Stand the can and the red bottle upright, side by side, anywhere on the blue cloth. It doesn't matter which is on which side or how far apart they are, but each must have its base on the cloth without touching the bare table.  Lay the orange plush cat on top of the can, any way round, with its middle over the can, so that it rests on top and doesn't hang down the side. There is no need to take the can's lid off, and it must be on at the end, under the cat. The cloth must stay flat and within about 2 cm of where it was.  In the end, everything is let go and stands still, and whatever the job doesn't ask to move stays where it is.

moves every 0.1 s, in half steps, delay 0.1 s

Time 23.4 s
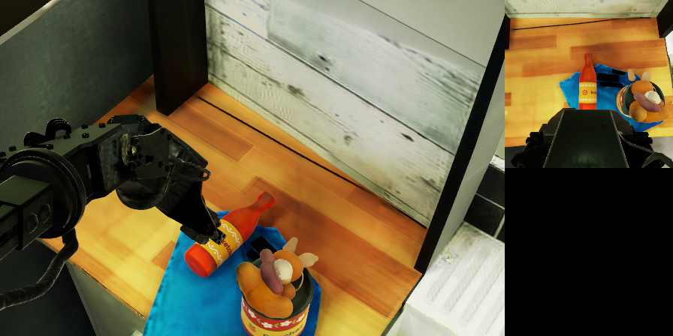C553 R492629332526593528424501565034

R563548567458500531500
R564560565454500534500
R555568552461502527500
R541578535470502520500
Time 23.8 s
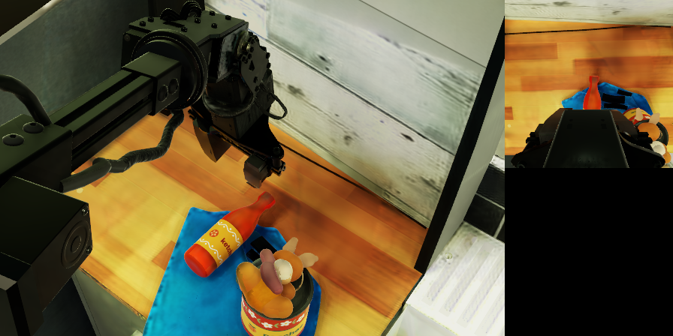C553 R503633347508600505423503563035

R520570514480502515500
R506558501489500507500
R500538496492500503500
R498522496
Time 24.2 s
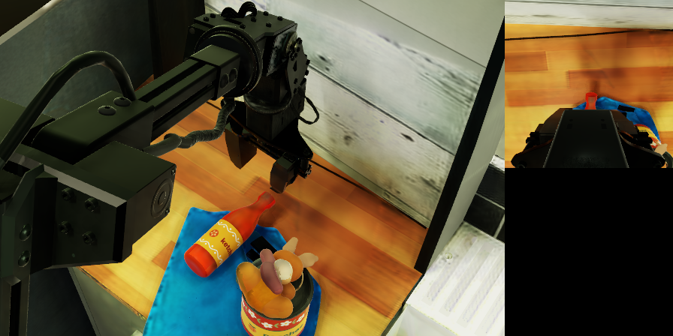C553 R506641349502600496422504563035

R500518496
R500516498
R500516498
R498516498
R500512498
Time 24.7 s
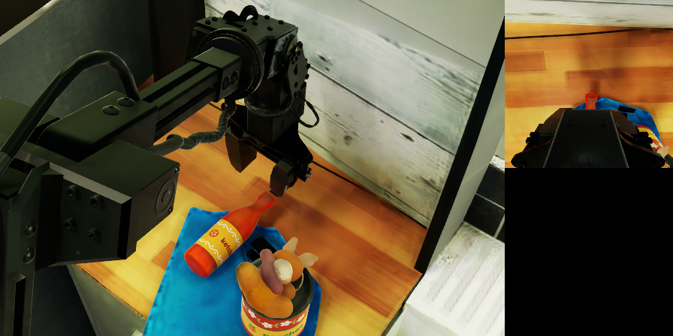C553 R506642348501600495422504563035

R500506498
R500504498
hold
hold
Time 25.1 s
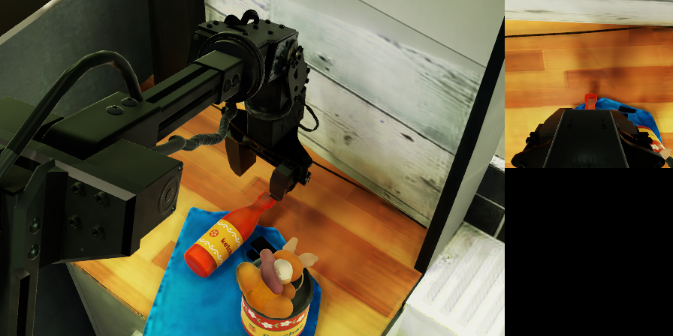C553 R505643348501600494422504563035

hold
R498518500
R498534498
R496550499
R495560495
R495548493
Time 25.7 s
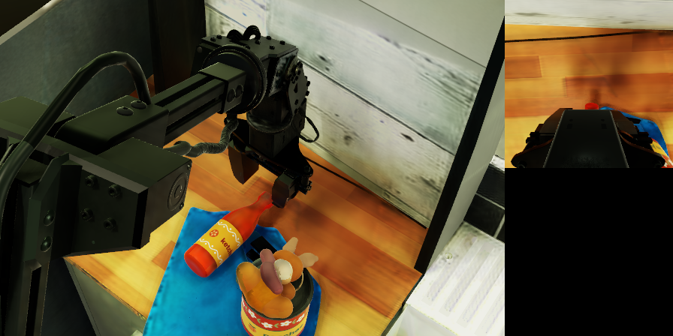C553 R506650349502600496423504563035

R495534493
R498518496500500502465
R498508496500500502465
R496504497500500502479
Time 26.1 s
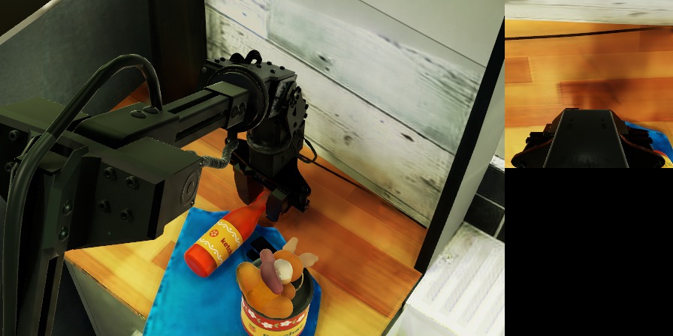C553 R506654349502600496423504563016

R496502499498498500485
R496502499498500500486
R498502498500500500486
R500484496
R498466498
R500456500
R502450502
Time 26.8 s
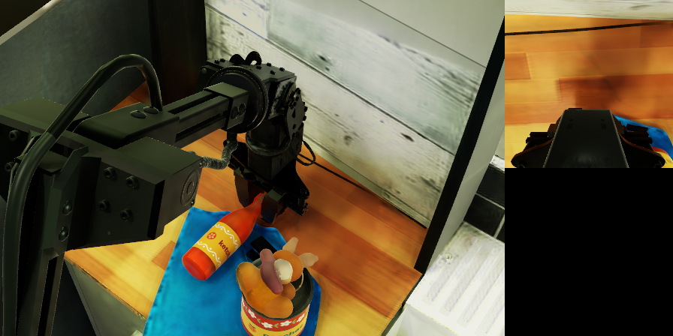C553 R505653347500600493423505563015

R503460506
R503474506
R503482506
R503484506
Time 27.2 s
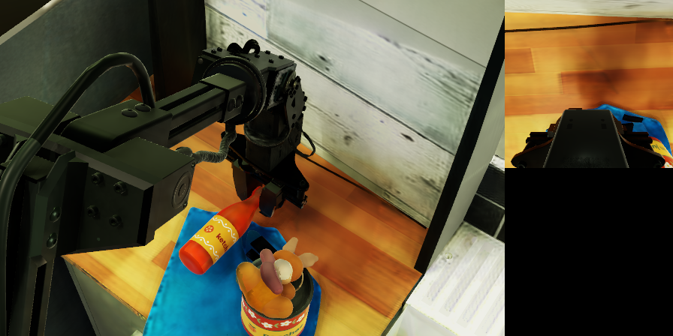C553 R505651347500600493423505563015

R502484504
R502482504
R502486504
R501492506
R500496502
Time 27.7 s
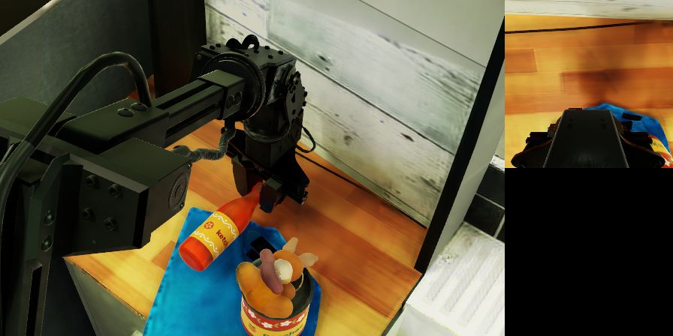C553 R505649348501600494423504563015

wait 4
R500478500
R500458498502502498490
R493434489512516468490
R485416476521530443490
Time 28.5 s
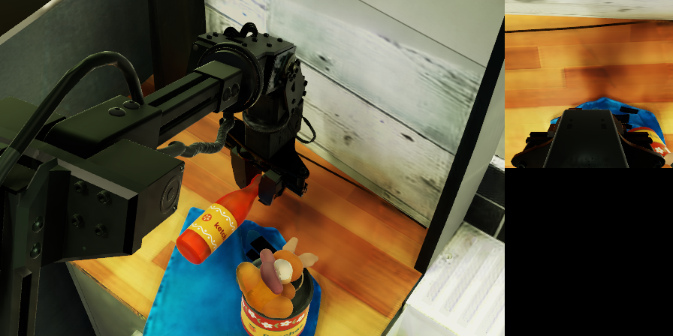C553 R507642346509600495429509570015

R468426470526528432490
R458442471529528426490
R452462468527528422490
R448472470525524424490
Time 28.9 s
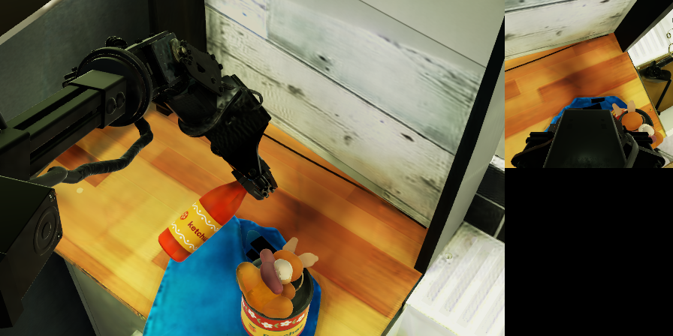C553 R504630339559580503465523591015

R446480468521524423490
R447486464521528421490
R447498464520530419490
R449514462514532420490
